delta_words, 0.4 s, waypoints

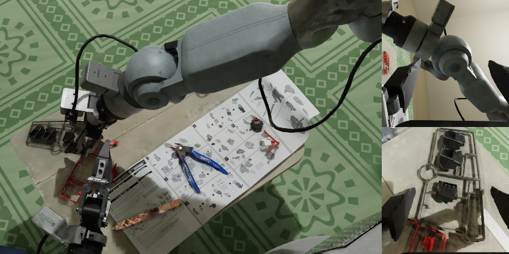R -251 936 463, -64 77 2, 3 0 100, 82. L -130 720 323, 16 -8 98, 13 -99 -10, 75. Camera 950, 0 89 45, 100 0 0

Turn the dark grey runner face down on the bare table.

R down 1 near 1 tipaway 0 close 61 L right 0 open 1
